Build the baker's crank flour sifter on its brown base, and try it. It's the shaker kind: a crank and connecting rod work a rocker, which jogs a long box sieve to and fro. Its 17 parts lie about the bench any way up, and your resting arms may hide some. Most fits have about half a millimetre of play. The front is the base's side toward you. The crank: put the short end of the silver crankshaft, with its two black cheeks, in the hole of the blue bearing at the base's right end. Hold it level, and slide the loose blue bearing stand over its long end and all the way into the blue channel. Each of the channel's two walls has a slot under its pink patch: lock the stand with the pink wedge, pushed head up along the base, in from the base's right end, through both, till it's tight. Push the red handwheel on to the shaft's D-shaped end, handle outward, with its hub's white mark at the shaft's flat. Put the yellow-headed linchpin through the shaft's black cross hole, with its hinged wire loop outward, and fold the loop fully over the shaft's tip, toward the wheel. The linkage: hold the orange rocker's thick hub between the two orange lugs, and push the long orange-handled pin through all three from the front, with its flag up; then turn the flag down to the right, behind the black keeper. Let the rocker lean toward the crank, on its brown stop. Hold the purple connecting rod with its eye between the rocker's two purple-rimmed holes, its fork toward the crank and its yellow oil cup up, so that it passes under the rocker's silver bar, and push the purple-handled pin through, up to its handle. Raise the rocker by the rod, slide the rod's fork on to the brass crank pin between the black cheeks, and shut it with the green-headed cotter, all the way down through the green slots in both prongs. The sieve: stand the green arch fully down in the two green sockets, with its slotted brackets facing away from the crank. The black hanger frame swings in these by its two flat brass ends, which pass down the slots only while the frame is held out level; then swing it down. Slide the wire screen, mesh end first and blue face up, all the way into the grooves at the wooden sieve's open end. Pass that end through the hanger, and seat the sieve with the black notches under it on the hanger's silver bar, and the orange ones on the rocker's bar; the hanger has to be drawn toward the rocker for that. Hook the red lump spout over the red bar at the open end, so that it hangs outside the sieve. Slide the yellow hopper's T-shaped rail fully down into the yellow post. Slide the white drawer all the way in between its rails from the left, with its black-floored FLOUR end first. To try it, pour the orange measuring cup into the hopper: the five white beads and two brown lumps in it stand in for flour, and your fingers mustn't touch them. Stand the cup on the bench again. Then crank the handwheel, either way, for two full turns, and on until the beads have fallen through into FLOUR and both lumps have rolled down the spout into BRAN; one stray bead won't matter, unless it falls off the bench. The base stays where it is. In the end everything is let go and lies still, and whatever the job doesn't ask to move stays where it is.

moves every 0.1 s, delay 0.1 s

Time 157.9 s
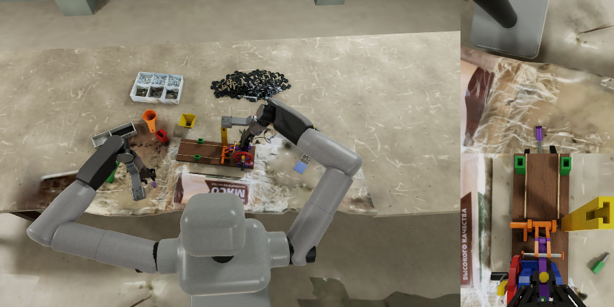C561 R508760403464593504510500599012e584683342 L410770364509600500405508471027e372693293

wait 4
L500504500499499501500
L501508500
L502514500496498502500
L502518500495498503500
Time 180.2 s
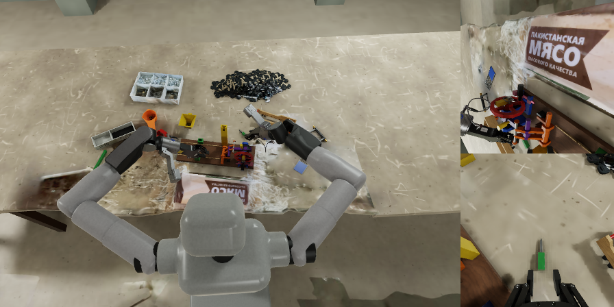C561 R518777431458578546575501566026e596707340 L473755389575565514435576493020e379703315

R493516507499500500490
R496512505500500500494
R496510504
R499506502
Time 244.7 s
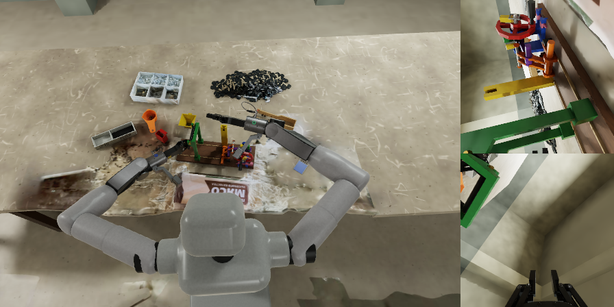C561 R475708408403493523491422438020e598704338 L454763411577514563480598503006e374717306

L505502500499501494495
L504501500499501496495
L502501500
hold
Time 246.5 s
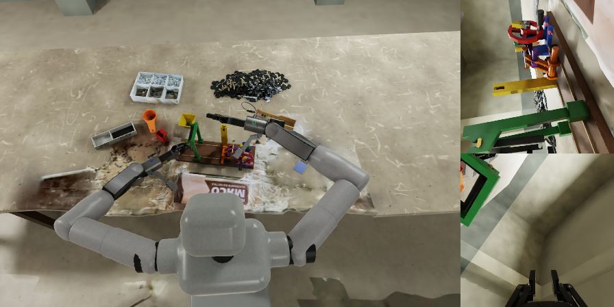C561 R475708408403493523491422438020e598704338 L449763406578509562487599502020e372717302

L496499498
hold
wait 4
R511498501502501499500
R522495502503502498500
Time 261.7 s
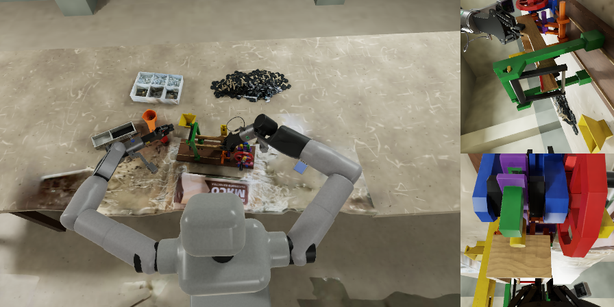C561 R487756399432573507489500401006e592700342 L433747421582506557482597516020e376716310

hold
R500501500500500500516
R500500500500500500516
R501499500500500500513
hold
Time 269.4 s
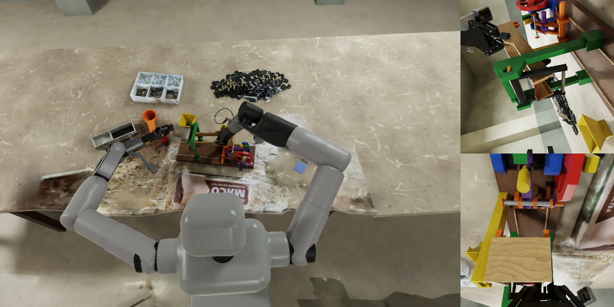C561 R482747400447585506489501401006e578686346 L433747421582506557482597516020e376716310

R488505502500500504495
R488505500500500504495
R493504500
R494503500500499502495
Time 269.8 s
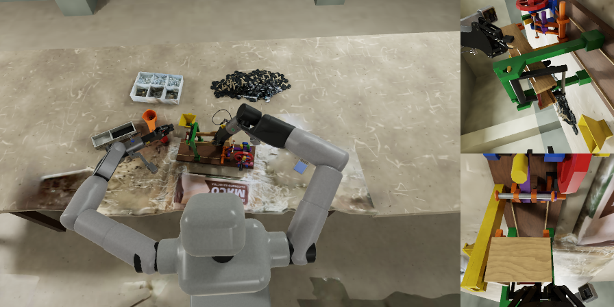C561 R478749400443582507489500401006e578689348 L433747421582506557482597516020e376716310

R493503501500499503495
R492504501500500503495
R492504501
R492503500500500502495
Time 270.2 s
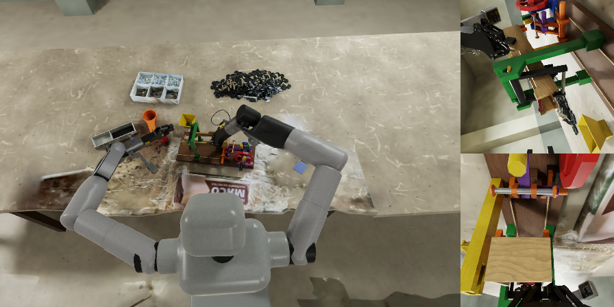C561 R476749401441580507489500401006e578690348 L433747421582506557482597516020e376716310

R494502500
R498502500
hold
hold
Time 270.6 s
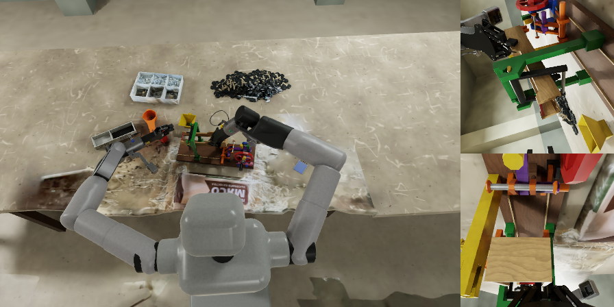C561 R474750401439579507489500401006e577691349 L433747421582506557482597516020e376716310

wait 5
R498503500
R497506500500500498495
R498508500500500497495
R499509501500500496495
R500506501
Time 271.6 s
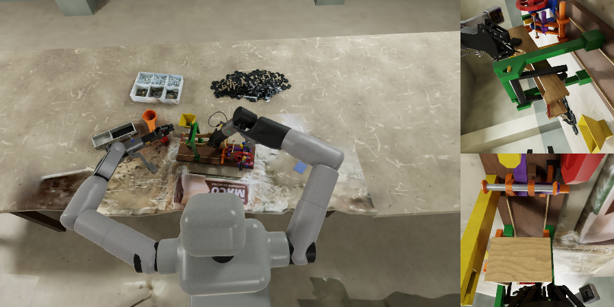C561 R473752401441581507489500401006e575691349 L433747421582506557482597516020e376716310

R500503500
R505501500
R509501499
R514500498
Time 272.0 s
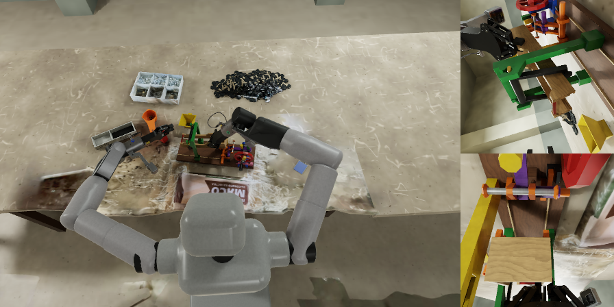C561 R474753401443582507489500401006e575691349 L433747421582506557482597516020e376716310

R516499498
R517499499500500502495
R515499499500500503495
R514500499500501503495
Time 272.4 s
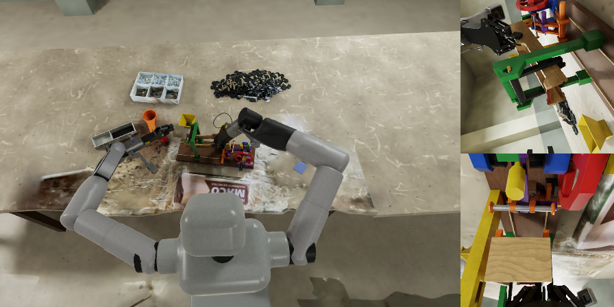C561 R479753400441581506490500401006e580692347 L433747421582506557482597516020e376716310

R508501498
R506501499500500501495
R506500499500500502495
R508500499500500502495
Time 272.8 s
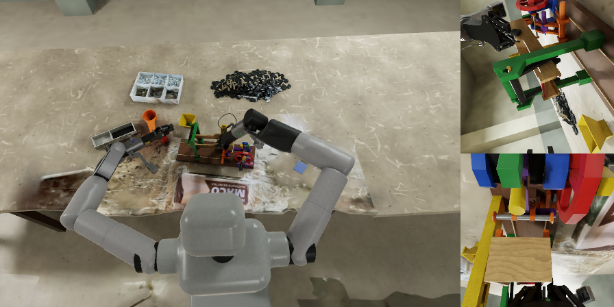C561 R482753400439579507489500401006e584693346 L433747421582506557482597516020e376716310

R509501499500500502495
R508500498500500502495
R507501499
R503501499
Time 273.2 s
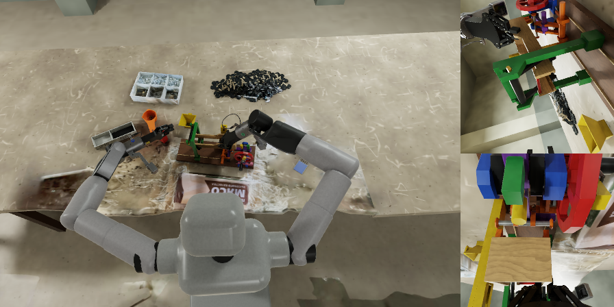C561 R485753399437577507489500401006e587694344 L433747421582506557482597516020e376716310

hold
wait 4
R501503500501500503495
R501505500501500505495
R503506499500500506495
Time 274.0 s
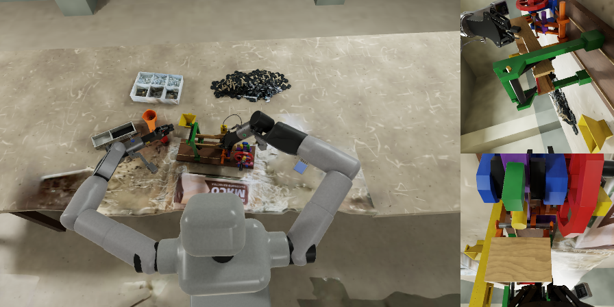C561 R485753399435575507489501401006e589695343 L433747421582506557482597516020e376716310

R502505499500500506495
R502506500501501505495
R502506500501501505495
R501504499500500503495
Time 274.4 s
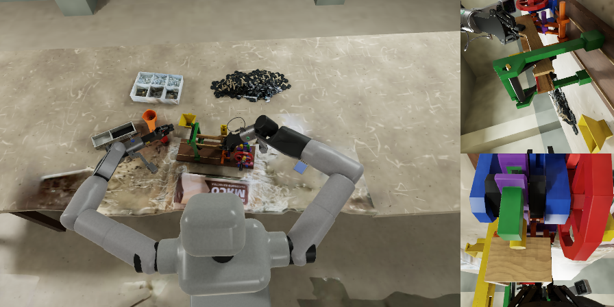C561 R486756399429570508489501401006e592698342 L433747421582506557482597516020e376716310

hold
hold
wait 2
R500500500500500500516
R500500500500500500516
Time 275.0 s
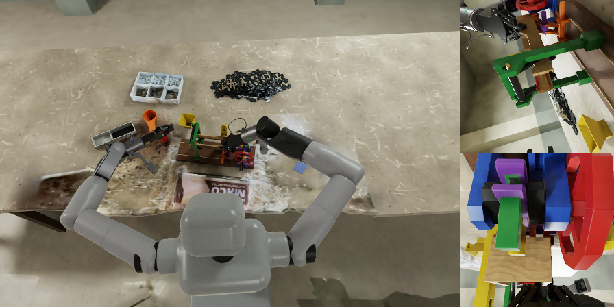C561 R487756399428569508489500401007e593699341 L433747421582506557482597516020e376716310

R501499500500500500513
R501498500
R505494499
R508491499
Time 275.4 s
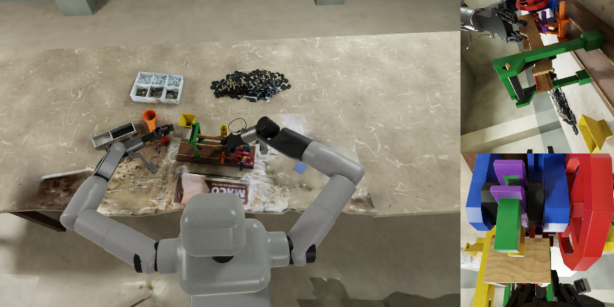C561 R487756399428569508489500401021e593699341 L433747421582506557482597516020e376716310

R512487500
R514485499
R516483500
R517483499
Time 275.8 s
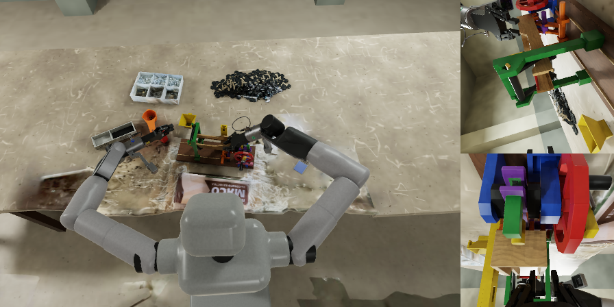C561 R491752398428569508489500401021e596698338 L433747421582506557482597516020e376716310

R511489500
R504495501
hold
hold
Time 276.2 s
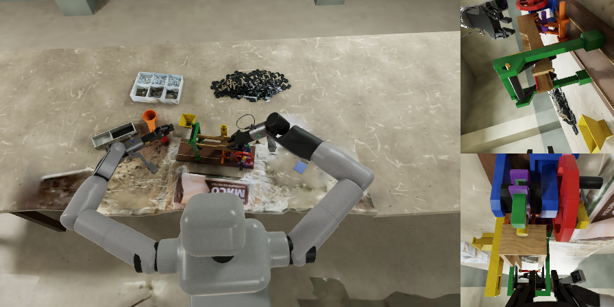C561 R495749398428569508489500401021e599697336 L433747421582506557482597516020e376716310

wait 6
R509493500498504499500
R518486500497507499500
R532486502495515497509
R541490503492522496509
R546494502490525495506
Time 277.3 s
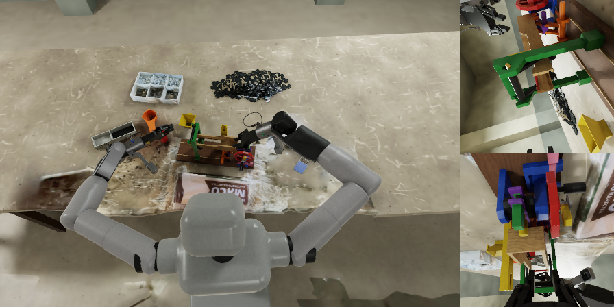C561 R504746399433572514473493404026e602696331 L433747421582506557482597516020e376716310

R547496503490526495500
R546499503490526495510
R546502502490526495509
R543504502490524495506
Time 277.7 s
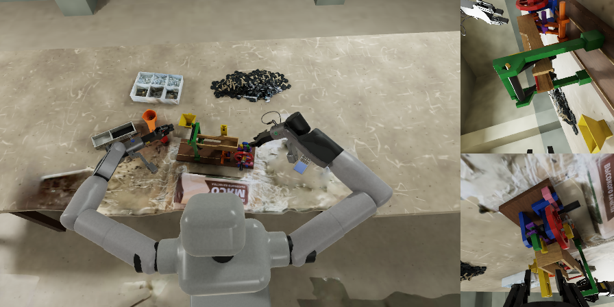C561 R521745400445580524442484420033e608697324 L433747421582506557482597516020e376716310

R540504503491522495500
R540505504491523495510
R542505504491523495509
R543505505491524494506
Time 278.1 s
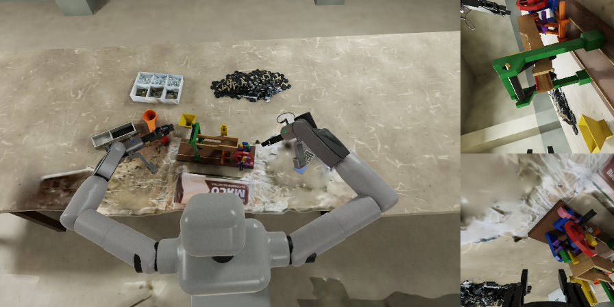C561 R539748400462588528415478451044e610693320 L433747421582506557482597516020e376716310

R544507505491525494500
R546508504490526493500
R547509504489527493500
R548511504489527493509
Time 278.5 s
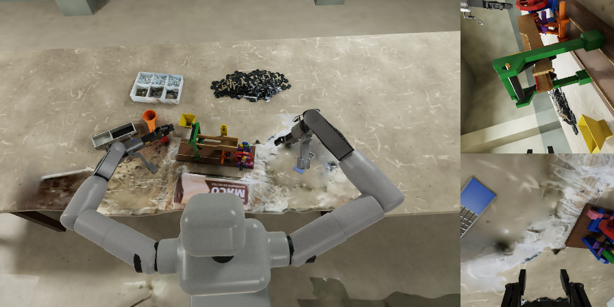C561 R556752402479595524402481489047e609686318 L433747421582506557482597516020e376716310

R548513503489527493509e495500508
R548515503489527493506e496507512
R544520502489527495500
R544524501489526494509
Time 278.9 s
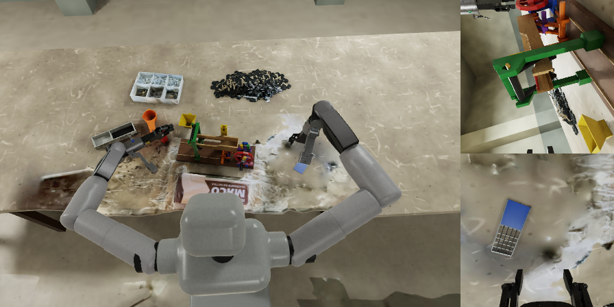C561 R575758403495599513405492529056e606684322 L433747421582506557482597516020e376716310

R542525501489525494509
R531526501491518496506
R522526501494511497500e497516513
R511517499497505498500e501514506
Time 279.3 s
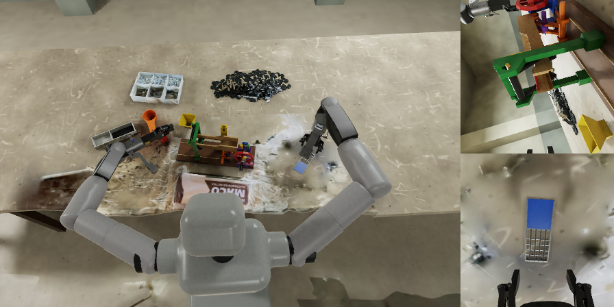C561 R589767404504600501417503556065e601685328 L433747421582506557482597516020e376716310

R502508499
hold
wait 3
R500503500
R501506500501500501500
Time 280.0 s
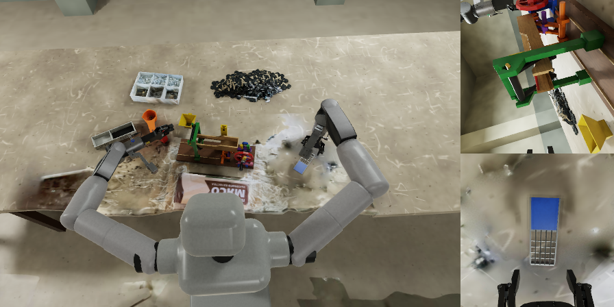C561 R591770404505600499419505558065e602688329 L433747421582506557482597516020e376716310

R500511499501500502500
R501515499501500503500
R501517499
R501517498501501503500
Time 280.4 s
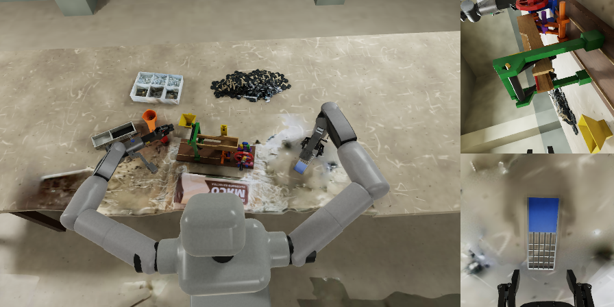C561 R591774404503600501419502558065e603690329 L433747421582506557482597516020e376716310

R500517498e506514498
R501517498e505514499
R499516499499500501490
R500514499500500501490
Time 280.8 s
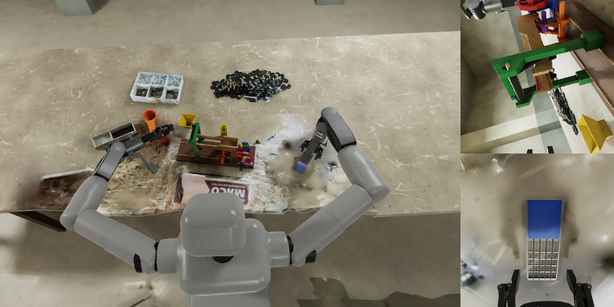C561 R591781404500600502419499559064e605694328 L433747421582506557482597516020e376716310

R501511500500500500494
R500509499
R500505500
R500502500
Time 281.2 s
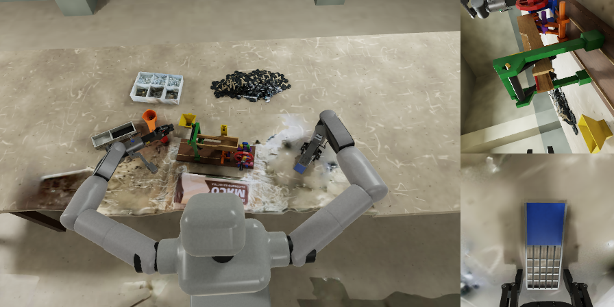C561 R591785404500600502419499559056e605696329 L433747421582506557482597516020e376716310

R501501500500500500492
R501500500500500500492
R501500500500500500494
hold
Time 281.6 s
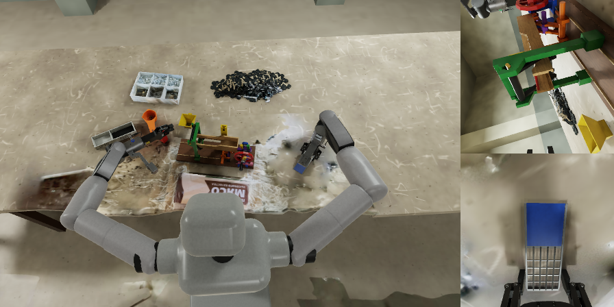C561 R591785404500600502419499559049e605696329 L433747421582506557482597516020e376716310

hold
hold
R501500500500500500460
R500500500500500500460
R500500500500500500460
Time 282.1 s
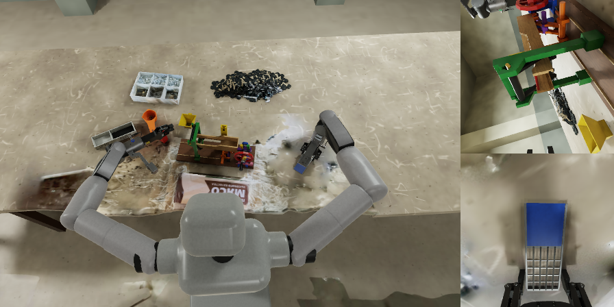C561 R591785404500600502419499559049e605696329 L433747421582506557482597516020e376716310

hold
hold
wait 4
R500493500
R500486500
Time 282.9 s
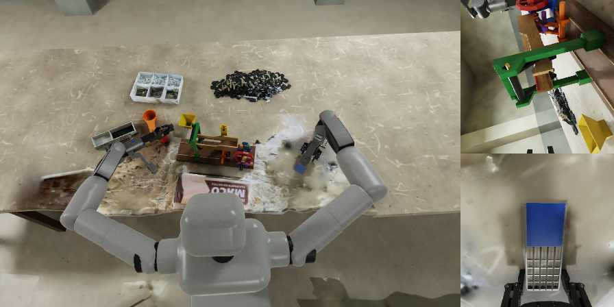C561 R591785404500600501419499559049e605696329 L433747421582506557482597516020e376716310

R500480501
R500478501
R499480501
R499483501
